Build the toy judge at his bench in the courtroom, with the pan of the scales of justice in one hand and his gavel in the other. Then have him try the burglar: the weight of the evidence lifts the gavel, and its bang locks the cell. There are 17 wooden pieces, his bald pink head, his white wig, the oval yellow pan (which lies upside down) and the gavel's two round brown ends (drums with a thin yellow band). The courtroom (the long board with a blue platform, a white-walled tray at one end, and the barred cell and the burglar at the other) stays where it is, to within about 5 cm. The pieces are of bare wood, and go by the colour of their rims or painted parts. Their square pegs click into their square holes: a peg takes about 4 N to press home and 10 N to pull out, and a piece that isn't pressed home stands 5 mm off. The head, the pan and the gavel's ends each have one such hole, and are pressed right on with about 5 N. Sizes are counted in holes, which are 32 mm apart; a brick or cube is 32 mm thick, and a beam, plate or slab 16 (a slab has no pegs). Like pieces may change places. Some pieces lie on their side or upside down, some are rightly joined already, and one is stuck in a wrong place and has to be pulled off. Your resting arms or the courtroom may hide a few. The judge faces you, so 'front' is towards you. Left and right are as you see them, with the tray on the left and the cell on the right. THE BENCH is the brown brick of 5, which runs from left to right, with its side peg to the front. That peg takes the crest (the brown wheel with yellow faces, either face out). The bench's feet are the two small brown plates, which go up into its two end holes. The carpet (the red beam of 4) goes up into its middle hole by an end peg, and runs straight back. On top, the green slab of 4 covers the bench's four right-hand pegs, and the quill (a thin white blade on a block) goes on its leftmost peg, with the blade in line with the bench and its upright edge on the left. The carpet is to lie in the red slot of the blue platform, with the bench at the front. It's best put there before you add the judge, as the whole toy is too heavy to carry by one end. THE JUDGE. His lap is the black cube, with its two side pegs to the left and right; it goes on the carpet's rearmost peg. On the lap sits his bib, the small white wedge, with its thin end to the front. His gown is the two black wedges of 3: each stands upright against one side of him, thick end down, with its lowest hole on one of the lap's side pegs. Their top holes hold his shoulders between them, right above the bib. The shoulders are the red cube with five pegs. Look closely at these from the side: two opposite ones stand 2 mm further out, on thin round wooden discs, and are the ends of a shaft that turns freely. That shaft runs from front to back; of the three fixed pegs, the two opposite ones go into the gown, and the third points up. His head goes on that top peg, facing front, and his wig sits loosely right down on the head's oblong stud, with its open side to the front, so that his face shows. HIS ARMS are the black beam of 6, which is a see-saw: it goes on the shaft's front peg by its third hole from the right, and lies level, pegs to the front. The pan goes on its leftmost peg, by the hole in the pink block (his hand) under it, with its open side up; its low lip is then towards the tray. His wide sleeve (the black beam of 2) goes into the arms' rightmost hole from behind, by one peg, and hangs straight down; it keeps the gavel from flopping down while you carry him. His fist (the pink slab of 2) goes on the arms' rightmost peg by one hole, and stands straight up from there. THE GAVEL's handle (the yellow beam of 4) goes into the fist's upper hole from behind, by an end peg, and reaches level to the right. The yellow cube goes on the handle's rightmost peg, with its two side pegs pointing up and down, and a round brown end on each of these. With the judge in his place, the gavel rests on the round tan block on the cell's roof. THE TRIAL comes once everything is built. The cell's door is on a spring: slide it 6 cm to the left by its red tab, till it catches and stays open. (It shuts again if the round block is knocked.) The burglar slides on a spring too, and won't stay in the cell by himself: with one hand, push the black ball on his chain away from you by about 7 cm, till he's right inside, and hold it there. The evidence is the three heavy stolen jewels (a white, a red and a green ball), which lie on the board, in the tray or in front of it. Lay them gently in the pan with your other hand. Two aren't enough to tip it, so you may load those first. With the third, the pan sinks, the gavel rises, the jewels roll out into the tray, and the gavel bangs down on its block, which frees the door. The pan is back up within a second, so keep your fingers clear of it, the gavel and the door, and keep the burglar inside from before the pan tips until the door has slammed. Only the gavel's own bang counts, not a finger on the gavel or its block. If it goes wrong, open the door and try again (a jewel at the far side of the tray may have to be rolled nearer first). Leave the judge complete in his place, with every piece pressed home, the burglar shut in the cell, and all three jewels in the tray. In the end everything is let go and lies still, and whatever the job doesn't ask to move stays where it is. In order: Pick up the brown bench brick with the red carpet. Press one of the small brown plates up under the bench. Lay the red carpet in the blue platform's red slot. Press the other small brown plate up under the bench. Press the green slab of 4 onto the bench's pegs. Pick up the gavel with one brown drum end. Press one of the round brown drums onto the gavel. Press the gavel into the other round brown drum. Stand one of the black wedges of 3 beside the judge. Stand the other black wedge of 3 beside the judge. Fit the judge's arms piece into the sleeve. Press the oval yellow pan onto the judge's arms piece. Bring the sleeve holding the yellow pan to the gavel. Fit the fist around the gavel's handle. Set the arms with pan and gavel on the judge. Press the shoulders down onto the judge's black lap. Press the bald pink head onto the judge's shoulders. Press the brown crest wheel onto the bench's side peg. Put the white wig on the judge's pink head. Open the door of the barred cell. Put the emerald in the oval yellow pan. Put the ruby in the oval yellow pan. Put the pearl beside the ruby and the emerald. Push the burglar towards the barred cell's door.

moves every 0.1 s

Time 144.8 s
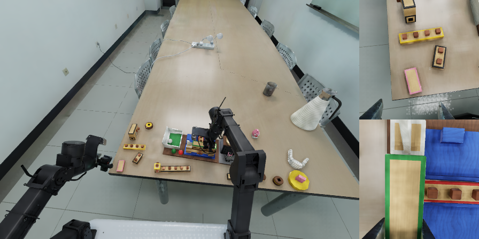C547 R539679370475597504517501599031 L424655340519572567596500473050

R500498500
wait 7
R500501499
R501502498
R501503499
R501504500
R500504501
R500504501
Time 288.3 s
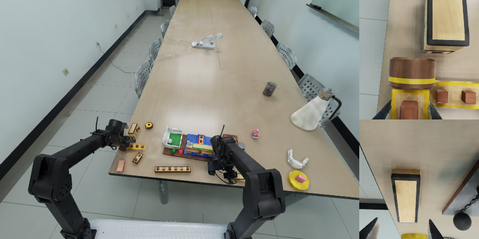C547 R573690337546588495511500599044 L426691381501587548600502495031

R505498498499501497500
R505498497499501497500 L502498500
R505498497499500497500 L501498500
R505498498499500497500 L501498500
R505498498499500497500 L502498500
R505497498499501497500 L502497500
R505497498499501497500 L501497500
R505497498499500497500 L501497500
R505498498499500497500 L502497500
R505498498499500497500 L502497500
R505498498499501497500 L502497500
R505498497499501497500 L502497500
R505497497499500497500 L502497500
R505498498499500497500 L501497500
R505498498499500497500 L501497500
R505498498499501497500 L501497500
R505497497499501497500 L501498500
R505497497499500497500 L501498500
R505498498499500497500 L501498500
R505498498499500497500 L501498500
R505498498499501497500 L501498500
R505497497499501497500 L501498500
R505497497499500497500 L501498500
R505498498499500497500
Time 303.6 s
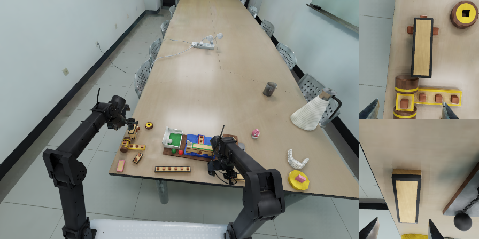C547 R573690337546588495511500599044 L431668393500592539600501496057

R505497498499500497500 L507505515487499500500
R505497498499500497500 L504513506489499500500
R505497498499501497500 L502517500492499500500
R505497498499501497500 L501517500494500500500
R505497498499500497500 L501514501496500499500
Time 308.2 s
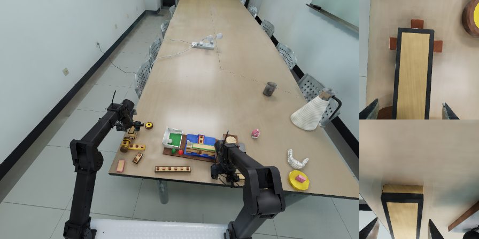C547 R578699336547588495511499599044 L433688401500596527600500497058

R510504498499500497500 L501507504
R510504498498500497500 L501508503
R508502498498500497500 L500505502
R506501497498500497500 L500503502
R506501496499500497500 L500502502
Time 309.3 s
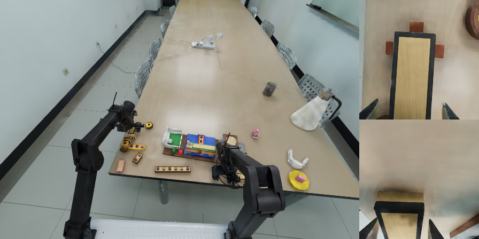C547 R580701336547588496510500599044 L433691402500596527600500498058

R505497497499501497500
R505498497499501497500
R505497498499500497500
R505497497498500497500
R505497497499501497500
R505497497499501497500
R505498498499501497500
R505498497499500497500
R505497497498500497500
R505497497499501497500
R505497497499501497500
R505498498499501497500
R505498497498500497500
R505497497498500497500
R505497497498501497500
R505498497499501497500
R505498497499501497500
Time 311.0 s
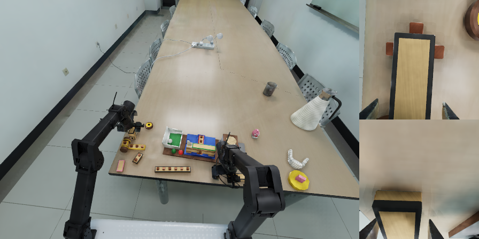C547 R580701336547588496510499599044 L433691402500596527600500498058

R505498497498500497500
R505498497498500497500
R505498497499501497460 L500500500500500500460
R505498497499501497460 L500500500500500500460
R505498497498501497470 L500500500500500500460
R505498497498500497470 L500501500500500500469
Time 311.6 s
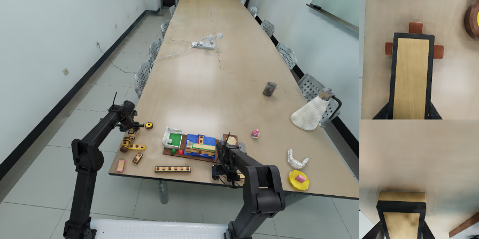C547 R580701336547588496510500599031 L433691402500596527600500498031

R505498497499500497470 L500500500500500500469
R505498497499501497490 L500500500500500500469
R505498497499501497490
R505498497499501497490
R505498496498500497490
R505498497498500497490
R505498497499500497490
R505498497499501497490
R505498497499501497490
R505498497499500497490
R505498497499500497490
R505498497499500497490
R505498497499501497490
R505498497499501497490
R505498497499500497490
R505498497499500497490
R505498497498500497490
R505498497498501497490
R505498497499501497490
R504498497499500497490
R504498497499500497490
R505498497499500497490
R505498497499500497490
R505498497499500497490
R505498497499501497490
R505498497499501497490
R505498497498500497490
R505488497499500497490 L499490500
R504478497499500497490 L500480500
R501465499499500499490 L501468500
R498459500498499501490 L501462500
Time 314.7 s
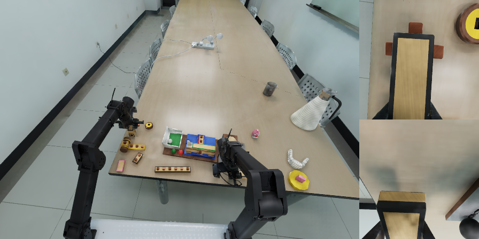C547 R579693337547588496510499599031 L434683403501596528600500497031

R486472501497497508490 L507472503503503497490
R476489503495495513490 L513484504505505495490
R469498505495493517490 L522487513511508491490
R467499506496492519490 L528479519516509489490
R465497506496492519490 L531472522520510488490
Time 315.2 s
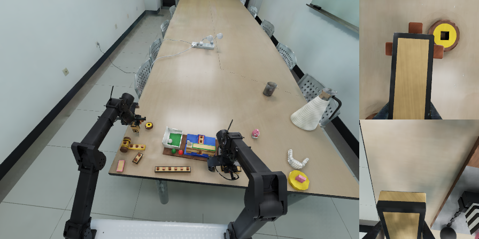C547 R567687341524597496501503600031 L441678406513592537599490488031

R464496507496492519490 L531473519520511488490
R463494506497492520490 L530474515520512488490
R463493505497492520490 L530472513521512488490
R462491505498491520490 L529470509521512489490
R461489504498491520490 L528469506521513489490
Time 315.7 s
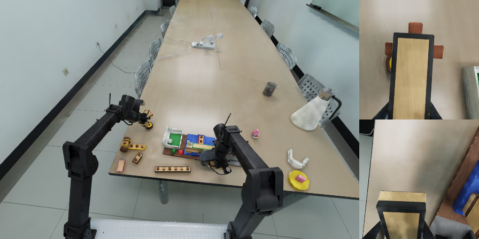C547 R550684345493600496487503599031 L454672410535577553593480468031

R461486504498491521490 L527468501522513489490
R461485503498491521490 L526467497522513489490
R462483503499492521490 L524466493522513490490
R462482502499492521490 L523465490523514490490
R476488500499495514490 L515472495517509493490
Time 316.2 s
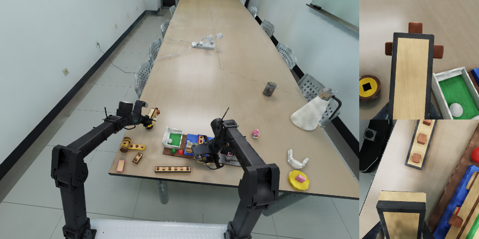C547 R533677348463593493475497597031 L464664406555556562582478447031

R476486499499495514490 L514472492517509494490
R472481501500494516490 L515472484518511493490
R476485500500495514490 L512475488515509494490
R476483499499495515490 L513472485517509494490
R473479501500494517490 L513473478519510494490
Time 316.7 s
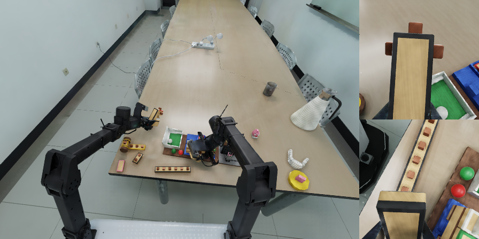C547 R523671350445583491469490594031 L468660398566541563573483434031

R478482500500495514490 L511475483516509495490
R477480499500495515490 L510472480517510494490
R474476499500494517490 L509473472519511494490
R479480499500495514490 L508477479516508495490
R480479498500496514490 L507475478517508495490
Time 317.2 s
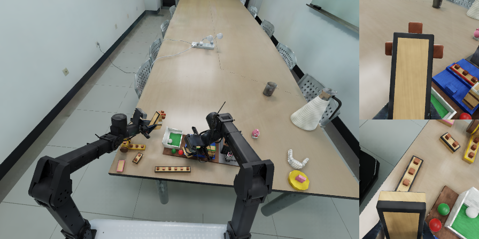C547 R513662351429570488465480591031 L472655388577524559563492422031

R479475499500496517490 L506477470518509495490
R480477499500496515490 L506479474516509496490
R481476498500496515490 L505478473517509496490
R480474498500495516490 L503480467518509496490
R482475498500496516490 L503481469517508496490
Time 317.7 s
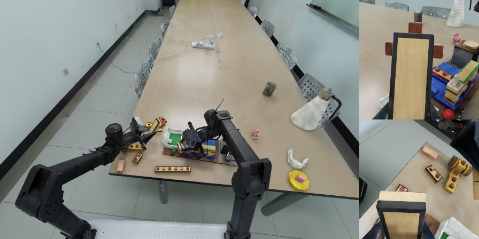C547 R505653351417553485464470588031 L474651374585510552552505415031

R483475497500496515490 L502480468518508496490
R484474497500496515490 L500483464518508496490
R484475497500496514490 L500484465517508496490
R481482494499498510490 L500484465517508496490
R479488491499499506490 L499486465517507497490
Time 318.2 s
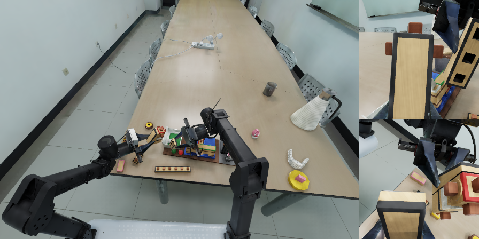C547 R497645350410539481466462586031 L474648358590497542542520412031

R480489491499500505490 L498487467515507497490
R488489495499500504490 L499488481511504498490
R492492497498500503490 L499490485509503498490
R492494495498500502490 L498492485509502498490
R491494495 L498492483509502498490
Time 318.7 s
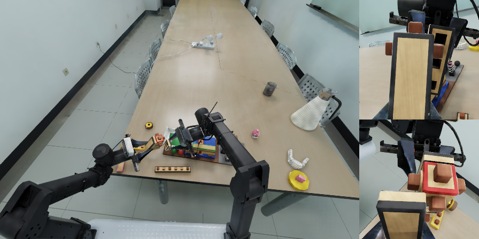C547 R492644348409537481466462586031 L473647349593491536537529412031

R492493495 L498491485509502498490
R494494496 L498492489507502498490
R496494498 L500494489506503499490
R498495499 L501494487506504499490
R499495500 L501494485507505499490
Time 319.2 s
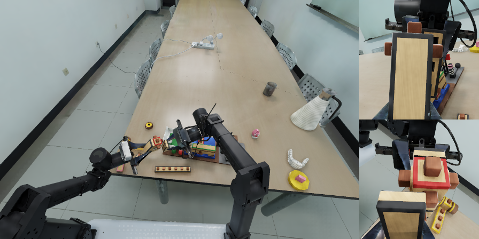C547 R490643347409537481466462586031 L472646345593488534536534413031

R500495500 L502495484507505499490
R500496499 L499494491506502499490
R500496499 L499493496505500499490
R500495499 L499493498504500499490
R500496499 L499494499503500499490
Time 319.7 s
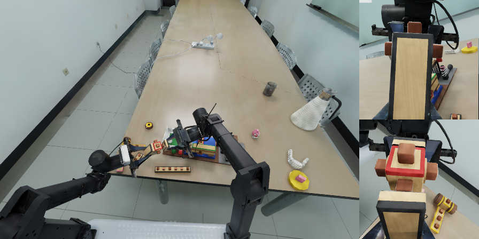C547 R490643347409536481466462586031 L473646342594487530533537413031

R500496499 L499494499503500499490
R500496499 L500494499503500499490
R500496499 L500494499503499499490
R500496499 L499494499503499499490
R500496499 L499495500
R500496499 L499496501
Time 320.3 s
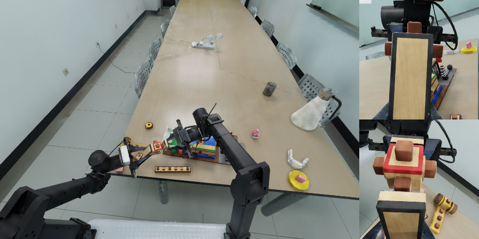C547 R490643347409536481467462586031 L473646341595486529532537413031

R500496499 L499496501
R500496499 L499495501
R500498499 L499495501
L499496501
L499495501
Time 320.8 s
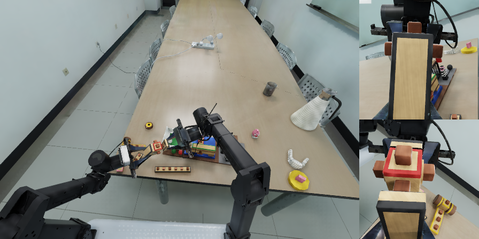C547 R490642347409536481467462586031 L473646341595486529532537413031

L499495501
L499496501
L499496501
L499495501
L499495501
L499496501
L499496501
L499495501
L499495501
L499495501
L499496501
L499496501
L499496501
L499496500
L499496501
L500497501
L500497500
L499497501
L499497501
L500497500
R498501499499500502490 L500497500
R496503498499500504490 L499497500
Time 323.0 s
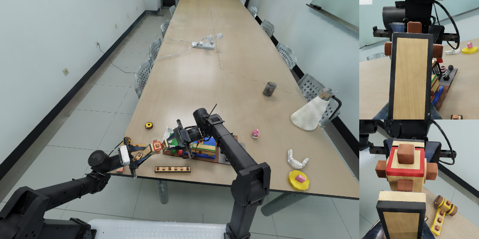C547 R490643346408534480468463587031 L473645342594486530533538413031

R496502499500499503490 L499497500
R497500500 L500497500
R497499500 L500498500
R496500500 L499498501
R496500500 L499498501
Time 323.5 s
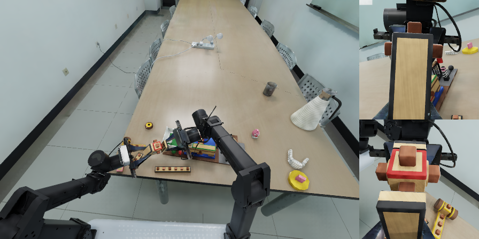C547 R488643346408532480468462587031 L473645341594486530533538414031

R497500500 L500498500
R498499500 L500498500
R498498499 L500498500
R498499498 L500498501
R498500497 L499498501
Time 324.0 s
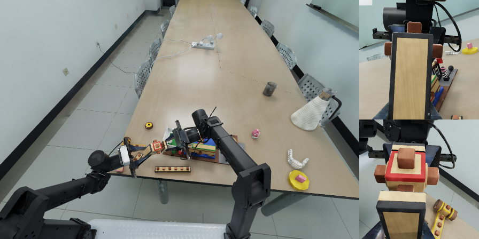C547 R488642345407532480468462587031 L473645341594486529533538414031

R497502499 L499498501
R496502502 L500498501
R497499503 L499498501
R498497504 L499498501
R499497501
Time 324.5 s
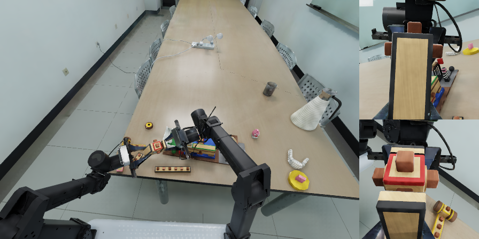C547 R487642345408532480468462587031 L473645341594485530533539414031

R501497498
R500500497
R500503496
R499503499
R497502502 L499500502
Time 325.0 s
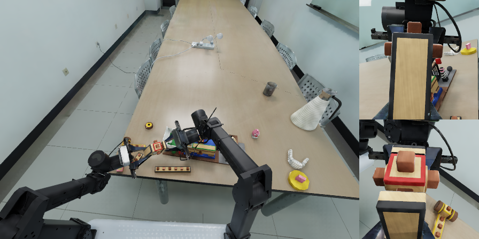C547 R487642345407532480468462587031 L473645341595485529532538413031

R497499503 L499499502
R497497504 L499499502
R498501502
R498504501
R495501497499499502490 L501502500499501500490
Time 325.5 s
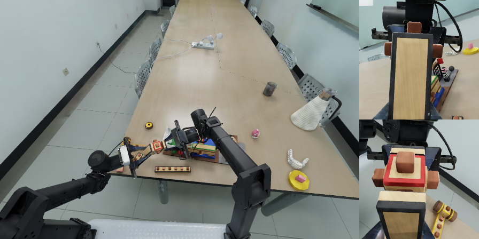C547 R487642345407532480468462587031 L473645341594485530533538414031

R492497493499497503490 L502502500
R490493490499496504490 L502502500499500500490
R488490487499495505490 L502501500
R488490487499494506490 L502502501498500500490
R488489485499494506490 L502503501
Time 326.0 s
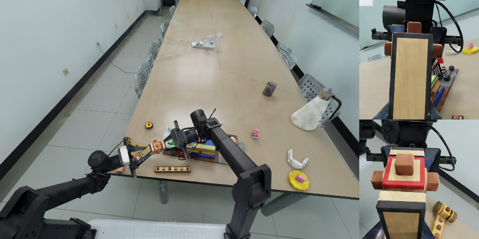C547 R486642345407531480468462587031 L473645342594485530533539414031

R487488483498493507490 L503504501
R486486482498492507490 L503504502497500501490
R486485482498492508490 L503505502497499501490
R487486483498492508490 L503505502497499501490
R488487484498493507490 L503505502496500501490
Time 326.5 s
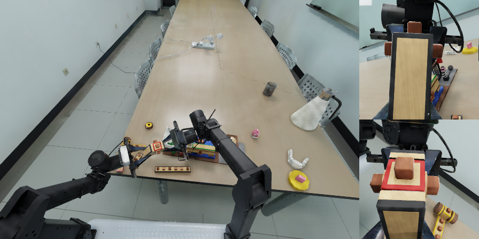C547 R485642344407531480468462587031 L473645341595486529533538414031

R488486484498493507490 L503505503496499500490
R488487484498493507490 L502504504497498500490
R488486484498493507490 L503504503497499500490
R487486484498492508490 L503504503497499501490
R487486484498492508490 L503504503497499501490
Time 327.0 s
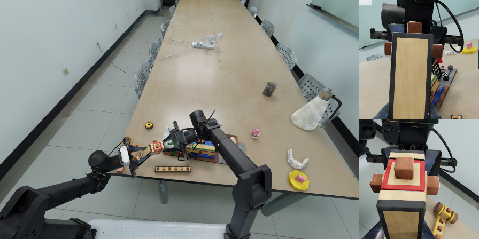C547 R485642345407532480468462587031 L473645341595486529533538413031

R488486483498492508490 L503504503497499501490
R488486484498492508490 L503504503497499500490
R488486484498492508490 L503504503497499500490
R488486483498492508490 L503504503497499500490
R488486483498492508490 L503504502497499501490
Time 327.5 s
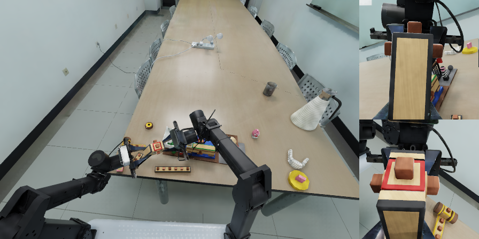C547 R485642345407532480468462587031 L473645341595486529533538413031

R487486483498492508490 L503504502497499501490
R487486483498492508490 L503504502497499501490
R488486484498492508490 L503504503497499500490
R488486484498492508490 L503504503497499500490
R491490488499495505490 L502503502
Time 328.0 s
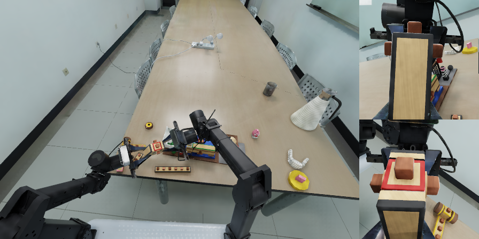C547 R485642345407532480468462587031 L473645341595486529533538413031

R495494493499497503490 L501501501499499500490
R497497496499498502490 L501500500500499500490
R499499499500499500490 L500500500
R499499499
R498499498
R495496494499497503490 L501503501
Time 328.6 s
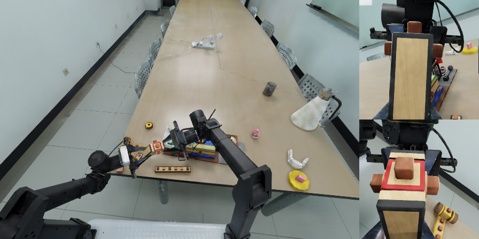C547 R485642344407532480468462587031 L473645341594486529533538414031

R492492490498495506490 L502504502498500501490
R489488486497493508490 L502506502497500501490
R487484481496491511490 L503507503496500501490
R484480477496488513490 L504508503495500501490
R482476473495487515490 L505508503495499501490
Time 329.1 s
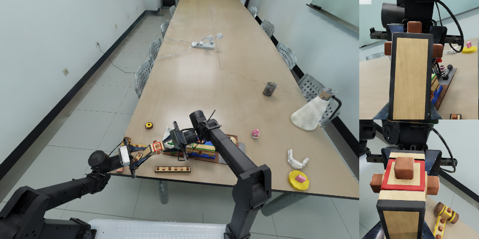C547 R485643344407531480468462587031 L473646341595486529532538413031

R482475473495487515490 L505508503495499502490
R483476474496487514490 L505509503495500502490
R483476474497487513490 L506509502494500501490
R483476474497487513490 L505508503495499501490
R484477475496488513490 L504507505496498501490
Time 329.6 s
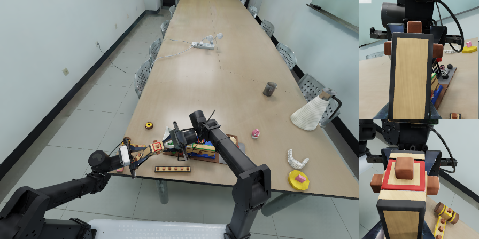C547 R485643345407531480468463587031 L473646341595487530532537413031

R483476474496487514490 L504507504496499501490
R483474473496487515490 L505506502496500501490
R483475473496487514490 L505508502495500501490
R483477474497487513490 L506509501494500502490
R484477474497488513490 L505507503495499501490
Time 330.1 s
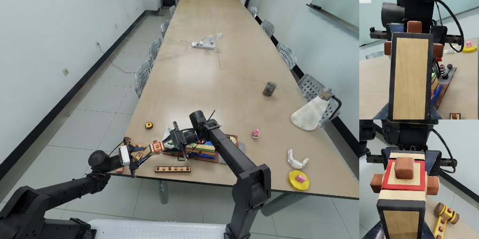C547 R485643345407531480469463587031 L473646341595487530532537413031

R484477475496488513490 L504507505496498501490
R483476475497488513490 L504507504496498501490
R483475474497487514490 L505506503496499501490
R483475474497487514490 L505507503495499501490
R483475474497487514490 L505507503495499501490
R483475474497487514490 L505507503495499501490
R483475474497487514490 L505506503496499501490
R483475474497487514490 L505506503496499501490
R483475474497487514490 L505507503496499501490
R483475474497487514490 L505507503495499501490
R483475474497487514490 L505506503495499501490
R488482482498491510490 L503505502497499501490
R493490489499495505490 L502503501498500500490
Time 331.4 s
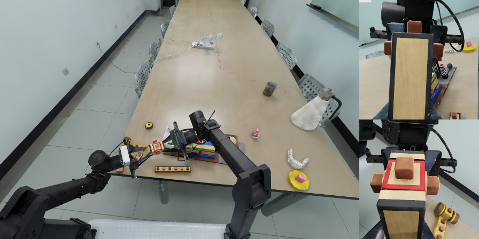C547 R485643345407531480469463587031 L473647342595487530532537413031

R496494494499497503490 L502501501499500500490
R498499499500499501490 L501500500500500500490
R498499498
R497498498
R494493492499496504490 L502502501499500500490
R490489486498493507490 L503505501497500501490
R487484481497491510490 L504506501496500501490
R484479475496488513490 L505508502495500501490
R481474470495485516490 L506510502494500502490
R478469465495483519490 L506510503494499502490
R479469465495483519490 L506511503494499502490
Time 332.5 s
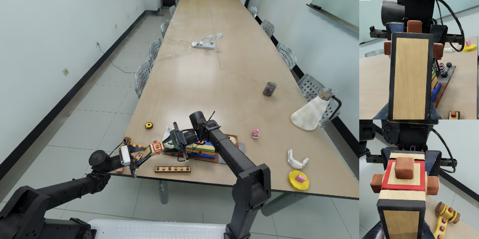C547 R485644345407530480469464588031 L473647342595488530532536413031

R479470467496484517490 L507511502494500502490
R480471467497484516490 L507511500493501502490
R480472468496485515490 L506510503494499501490
R481472469496485515490 L504508505495497501490
R481470468496484517490 L505506503496498501490
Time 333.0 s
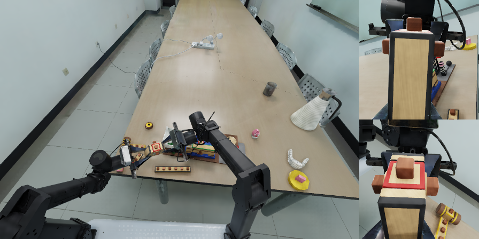C547 R485644344407529479469464588031 L473648342595489530532535412031

R481468466496483518490 L506505501496500501490
R481471468497484517490 L506507500495501501490
R482474470498485515490 L506509500494501501490
R483475472497486514490 L505508503495499501490
R483476472496487513490 L504506506496497501490
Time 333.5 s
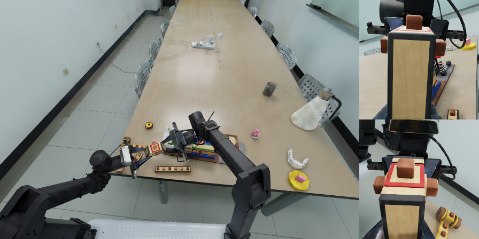C547 R484643344407528478468464588031 L473648342595489530532536412031

R483475472497486514490 L504506504496498501490
R483475471497486515490 L505506502495499501490
R483475471497486514490 L505506502495499501490
R483475472497486514490 L505506502495499501490
R483475472498486514490 L504505502496499500490
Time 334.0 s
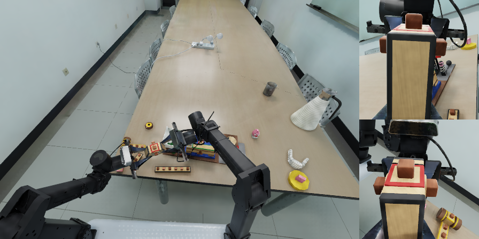C547 R484643343407527477468464588031 L473648342595489530532536412031

R484476472498487514490 L504506502496500501490
R484476472497487514490 L504506502496500501490
R484477473498487514490 L504506502495500501490
R484477473498487513490 L504505502496500500490
R485477474498487513490 L504505502496500500490
